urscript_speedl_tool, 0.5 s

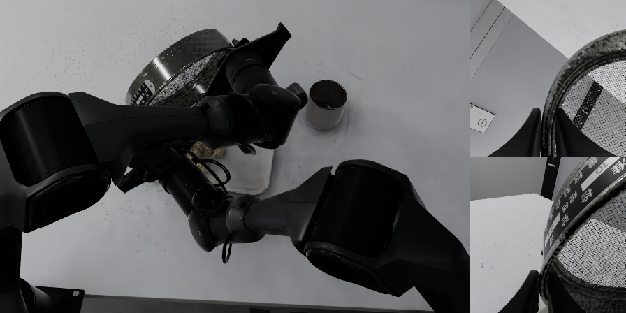R -150 604 404, -56 17 81, 79 -21 58, 6. L 1 534 506, -19 43 88, -75 51 -41, 10. Camera 726, 0 87 50, 100 0 0

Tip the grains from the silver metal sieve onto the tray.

speedl(in_tool([-0.021, -0.009, -0.049, 0.43, -0.41, -0.42]), a=5) # right
rq_move(255) # right
speedl(in_tool([-0.073, 0.023, 0.017, -0.28, 0.20, -0.64]), a=5) # left
rq_move(255) # left
